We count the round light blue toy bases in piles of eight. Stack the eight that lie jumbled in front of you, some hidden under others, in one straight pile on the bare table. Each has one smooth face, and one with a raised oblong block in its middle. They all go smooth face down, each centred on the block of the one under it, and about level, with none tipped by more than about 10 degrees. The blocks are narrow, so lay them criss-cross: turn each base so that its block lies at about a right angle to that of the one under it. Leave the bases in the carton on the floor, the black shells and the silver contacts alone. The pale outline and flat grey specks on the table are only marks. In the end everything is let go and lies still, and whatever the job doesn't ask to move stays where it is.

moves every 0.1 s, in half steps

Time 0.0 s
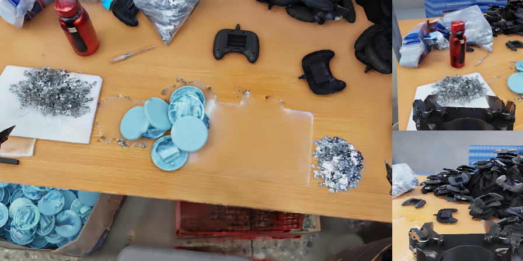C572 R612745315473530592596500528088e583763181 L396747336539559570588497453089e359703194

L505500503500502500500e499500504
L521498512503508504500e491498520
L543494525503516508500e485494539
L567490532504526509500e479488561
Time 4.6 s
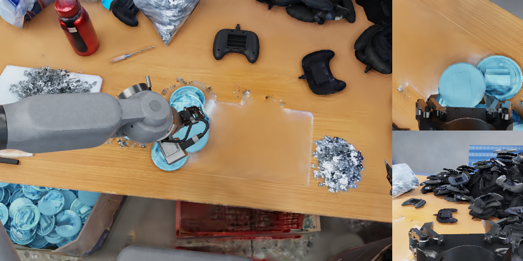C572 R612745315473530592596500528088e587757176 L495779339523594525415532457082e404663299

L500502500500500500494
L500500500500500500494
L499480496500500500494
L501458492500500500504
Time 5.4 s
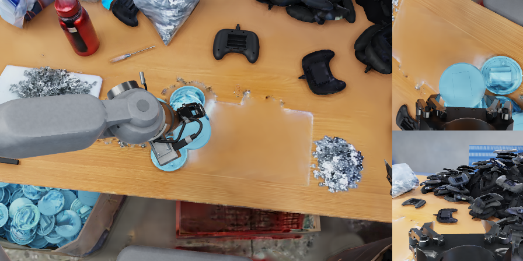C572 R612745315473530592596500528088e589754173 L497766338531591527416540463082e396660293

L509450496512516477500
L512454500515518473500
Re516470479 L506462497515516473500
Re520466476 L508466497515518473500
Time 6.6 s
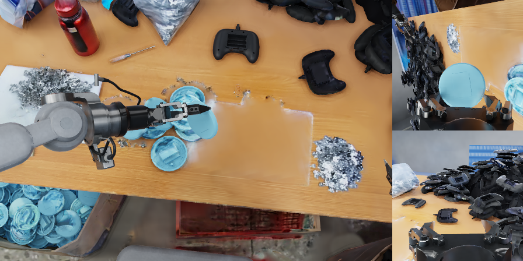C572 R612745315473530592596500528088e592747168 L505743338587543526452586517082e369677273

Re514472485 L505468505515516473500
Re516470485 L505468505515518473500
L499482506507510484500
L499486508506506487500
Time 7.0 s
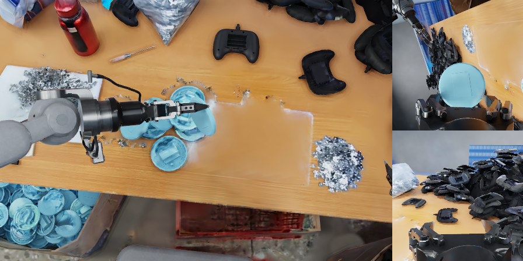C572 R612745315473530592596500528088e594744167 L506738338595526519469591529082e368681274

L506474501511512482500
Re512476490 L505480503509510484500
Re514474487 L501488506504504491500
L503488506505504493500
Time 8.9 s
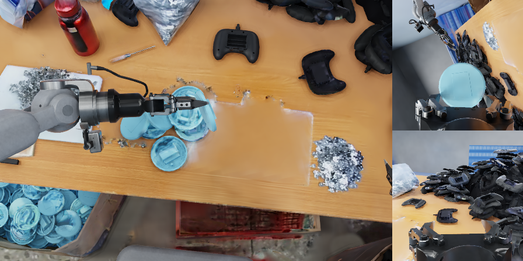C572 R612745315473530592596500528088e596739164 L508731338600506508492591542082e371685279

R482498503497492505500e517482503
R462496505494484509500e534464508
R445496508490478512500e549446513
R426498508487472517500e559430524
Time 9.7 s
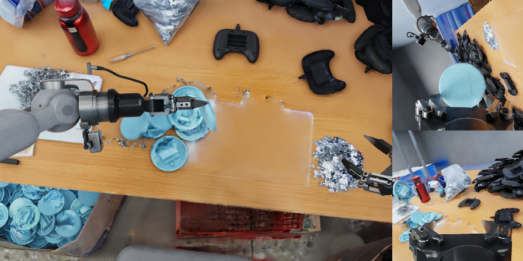C572 R580739318431529566572534560088e619711180 L508731338600506508492591541082e371685279

R382494501470462536500e557410601
R382496501468464538500e548418615
R383496505466468539500e536430628
R385500507466470539500e523444634
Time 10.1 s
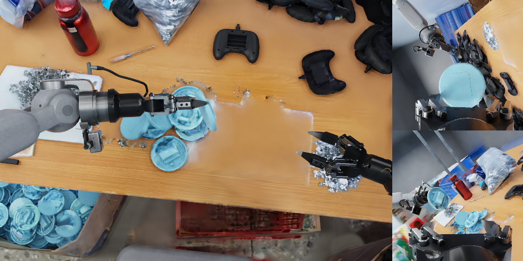C572 R554736319410517540540565564088e628695204 L508731338600506508492591541082e371685279

R390498510466474539500e511460636
R399502515466478539500e500474632
R410504517468482534500e490486624
R420510517469486530500e483498609
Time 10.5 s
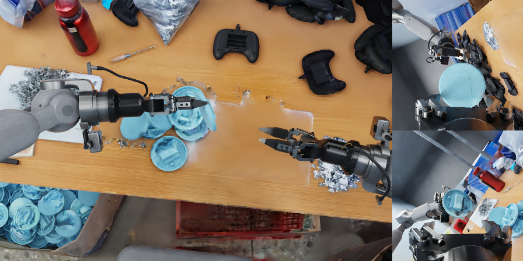C572 R532734323403497523509586550088e628690231 L508731338600506508492591541082e371685279

R431512513474490525500e481504593
R445514510479492520500e481508573
R459512510484494515500e484510554
R477508506489498508500e489508530
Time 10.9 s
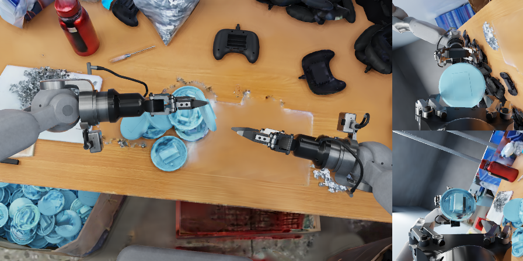C572 R522736325403486520495592538088e624691245 L508731338600506508492591541082e371685279

R494502503e496502511
hold
hold
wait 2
R481496506495500505500
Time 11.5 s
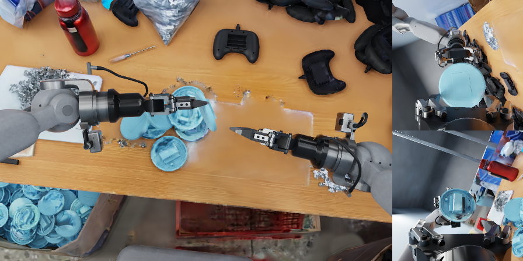C572 R521736326403485520493593536088e624691247 L508731338600506508492591541082e371685279

R460492514489500508500
R453492511489498508500
R459490510489498508500
R467494510492498503500
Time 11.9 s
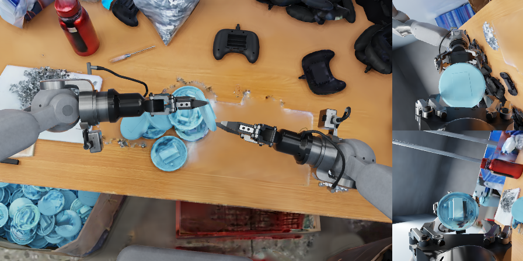C572 R512734329404482521488595528088e621692252 L508731338600506508492591541082e371685279

R473494507
R479492508
R483492507
R491494504
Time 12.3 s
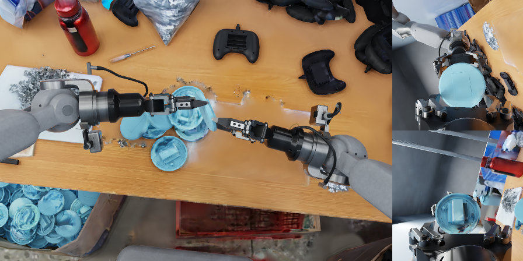C572 R508734330404482521488595527088e620692255 L508731338600506508492591541082e371685279

R496496501
R498498502500500502494
R500498502500500502494
R500500502500500500488
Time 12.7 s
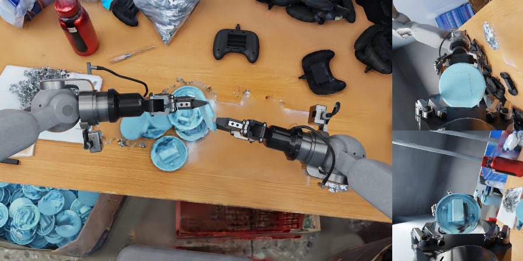C572 R508733330404481520487595527083e620692255 L508731338600506508492591542082e371685279

R500498502500500500488
R500498500500500500488
R500498500500500500494
R500498500500500500494
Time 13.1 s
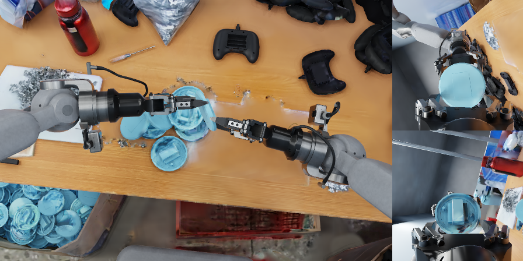C572 R508733330404481520487595527082e620692255 L508731338600505508492591542082e371685279

R500500500500500500494 L500502498500500500514
R500500500500500500504 L500502498500500500507
L500502500500500500505
hold
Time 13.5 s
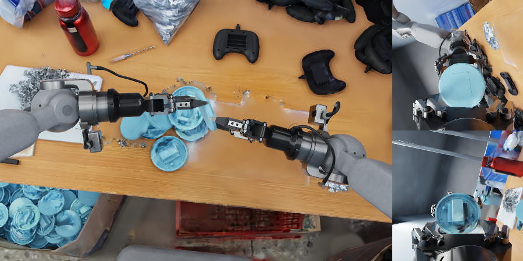C572 R508733330404481520487595527082e620692255 L508731338600505508492591542087e371685279

hold
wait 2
L487496506
L472490513
R513504502503500495500 L459492520496496501500
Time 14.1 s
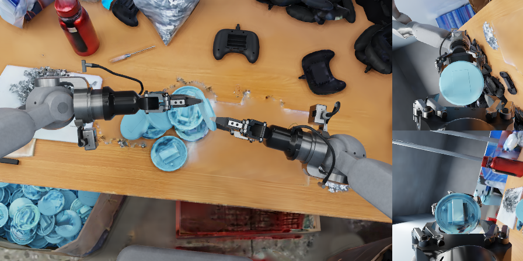C572 R508733330404482520488595528082e620692255 L504730340600506508492591541087e370685277

R525510504504502491500 L457496520491492504500
R537522503507502482500 L457504518485488505500
R538532495510500476500 L460508514481488506500
R542534494513502471500 L463518509475486509500
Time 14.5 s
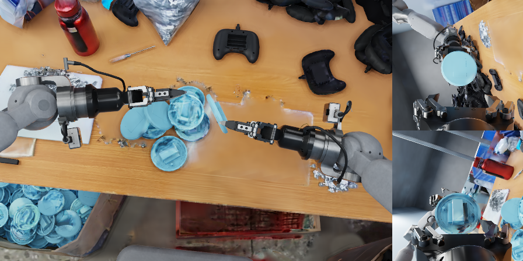C572 R514737330402492520499594533082e622690251 L497732343598510514486594530087e366684272

R541538490513502469500 L467522508473484509500
R540538486514502467500 L470524505471484509500
R540538485514502467500 L470526505469484510500
R540536485514502467500 L470524503469486510500
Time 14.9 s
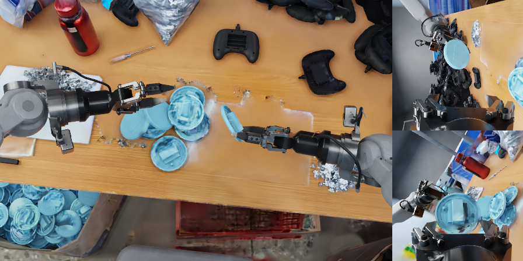C572 R523746328403514522522588543082e626687241 L490738345595522523476597506087e363683266

R540540485514500467500e510484457 L470526503469486510500
R540538485514500467500e508486458 L470526503469484508500
R540540486516502465500 L470526502469484508500
R538536485516502467500 L470526502469486510500
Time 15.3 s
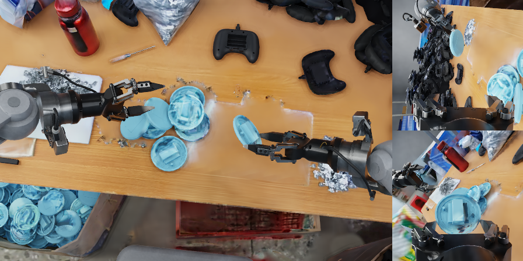C572 R532755325411536526545573552082e628685231 L483744346590535527470593480087e361682262

R537536481515500469500 L470524503469488510500
R538538483514500467500 L469524506469486508500
R538538485514500467500 L467526506467486508500
R536536483514500467500 L468528504467486508500
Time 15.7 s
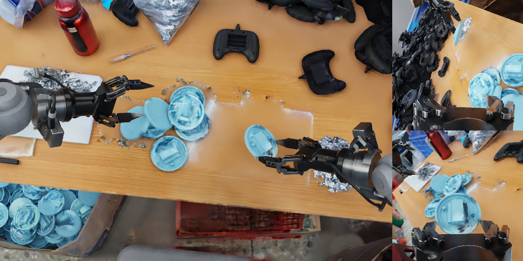C572 R542764322424557532563550559082e629688219 L475751346584548525468581451087e361680261

R538538483514502467500 L469526506469488510500
R535536481514500467500 L470528502467488508500
R535538481514500467500 L469526506467488508500
R534538484515500469500 L468530504467488508500
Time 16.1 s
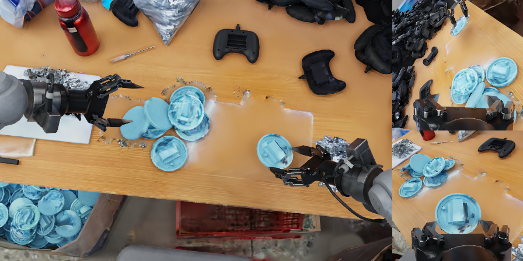C572 R552773319442570541574525563082e629693209 L469757345579559518469564429087e363677263

R533538482515500469500 L469528506469488506500
R535538481514500467500 L468530502467488506500
R535540481514500467500 L466532502467488506500
R516524485507500482500 L466534504467488506500
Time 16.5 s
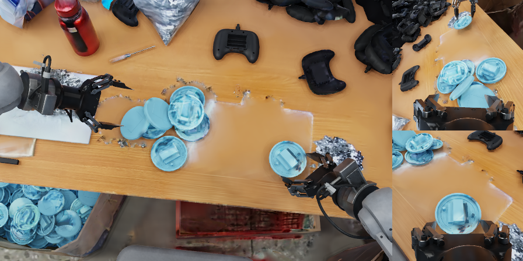C572 R560780317459577549577500563082e628697201 L463763345575565509473543413087e366675268

R496508489 L466536504464488505500
L468534504464490505500
L464536505466490504500
L468534504468490504500
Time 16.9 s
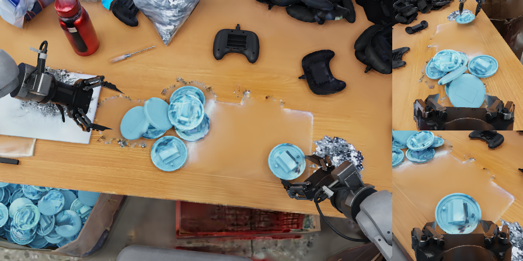C572 R559780316460577549577500563082e628697201 L456769345573568497479518404087e370675275

L472530503472490503500
L478524504478492502500
L487514505490496502500
L490512502492498501500
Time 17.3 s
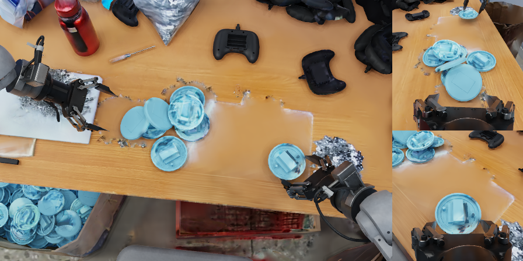C572 R559780316460577549577500563082e628697201 L453773345572568491484505401087e373677279

L492510499488498500500
L490512502488496500500
L491510504490496500500
L490510502490496500500
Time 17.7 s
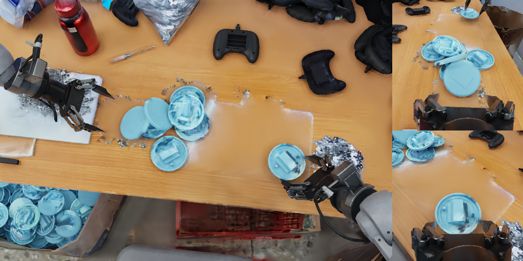C572 R559780316460577549577500563082e628697201 L450776345573567487486496401087e375678282

L492510501490498502500
L494506501494498501500
hold
hold
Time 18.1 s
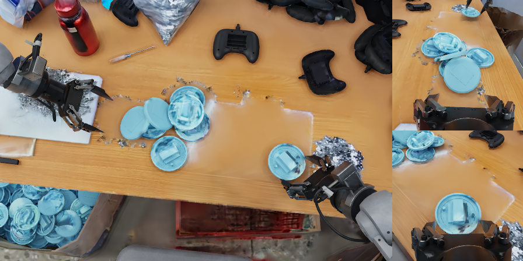C572 R559780316460577549577500564082e628696203 L449777345572568485487492401087e376679283

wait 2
R484504521 L520512496500500502500
R465508543502500500500 L537526491501500504500
R462508550 L548530483501502504500
R464512545504500499500 L545530481501500506500
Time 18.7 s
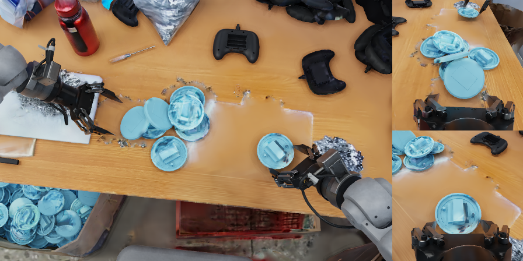C572 R552781324460577550577499563082e629689216 L456781344571570488489493401087e377679285

R476514533 L536522485
R485518517 L532512486
R494518511 L525508493
R499516506 L525504493
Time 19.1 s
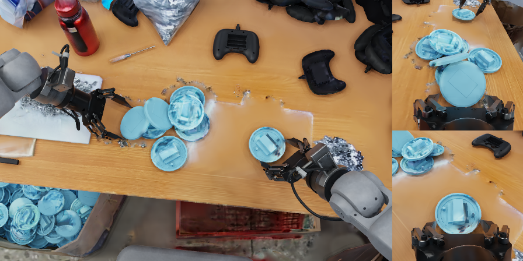C572 R548785328460576551577499564082e628685226 L461784343570571487489493401087e378679286

R503510504 L516500497
R502504502 L508500497
R502500502500500500514 L504500499500500500494
R502500502500500500506 L504500499500500500494
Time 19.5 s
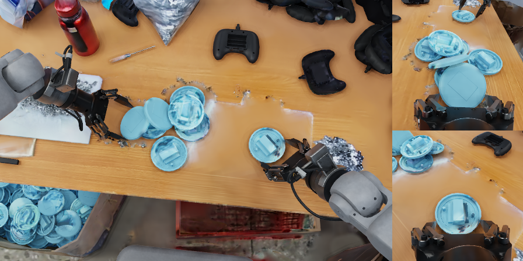C572 R549786328460576550577499564084e628685227 L463784342570571487489493401085e379679287

L504498499500502500488
L504498499500502500488
L502498500500500500488
L500500500500500500494
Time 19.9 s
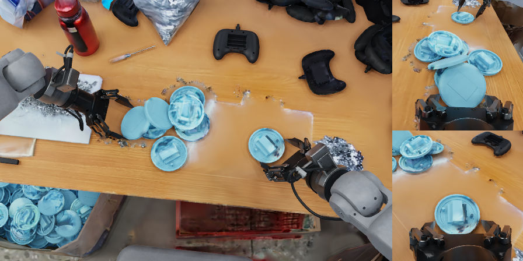C572 R549786328460576551577499563087e628685227 L463784342570571487489493401083e379679287

L500500500500500500494
R507492493 L487482496500500500494
R514486485 L473462495500500500504
R511474482503498504500 L477446496497498496500
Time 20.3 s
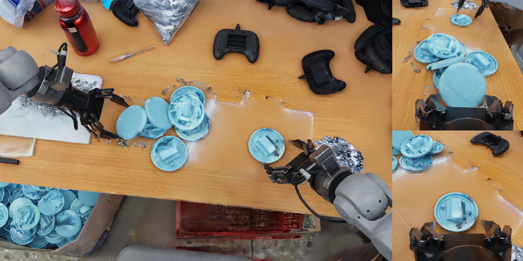C572 R551784326459576550577499564087e629687222 L460779341570570486489492401084e377677284

R505466483503498508500 L489440496495496493500
R500462488502496512500 L505440495490494490500
R494460491505494513500 L515438495485494486500
R492454499507494515500 L527444493483492483500
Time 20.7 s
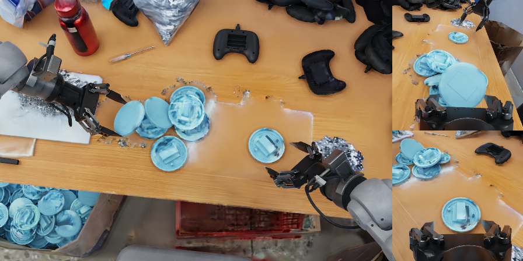C572 R550777322451571550574504567087e629691212 L462767339576562483492483402084e375676281

R484452501506494519500 L534448496480488479500
R479450508508492523500 L539454491476488478500
R474450511509490527500 L541458488473490476500
R474452511509492527500 L543458488473490476500
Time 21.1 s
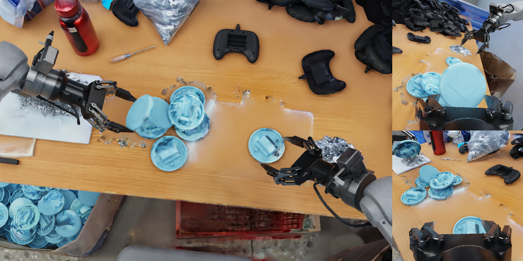C572 R545767323437560550568512572087e629693208 L470757338586547480495469405084e374678281

R473456509507492525500 L543460488475488476500
R471458507507490525500 L545458488475488476500
R473458507507488525500 L544458486473490476500
R473460507507488525500 L544458486473490476500
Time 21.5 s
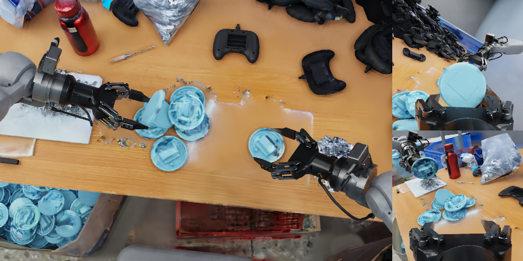C572 R537755325421540546557521579087e629690213 L480746336595524482496450414084e374682282

R473458509507490525500 L544458486473490476500
R473460507505490526500 L544458486473490476500
R473460507507490525500 L544458484473490476500
R473462507507490525500 L544458484473488476500
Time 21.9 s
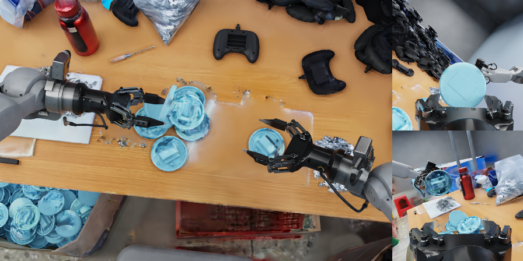C572 R531746326411521541546527585087e629687222 L490737334599504487493435425083e373686281

R470460505507490527500 L544458484473488476500
R471458507507490525500 L543456482475490476500
R471458507507488525500 L545456481475490476500
R469456510507488527500 L546456483473490474500
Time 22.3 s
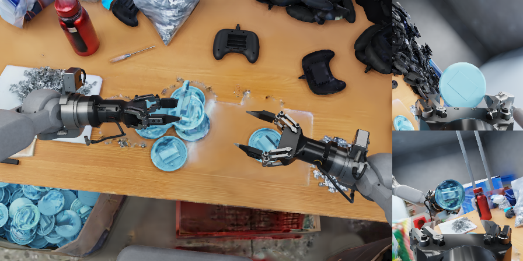C572 R524736327406500534532531590087e627686234 L499727332599484498486423437083e372690281

R471460509507490525500 L545456481473490474500
R471458507507490525500 L545458481473492476500
R469456508507490527500 L547456479473492476500
R481476506505494515500 L530474484485496486500
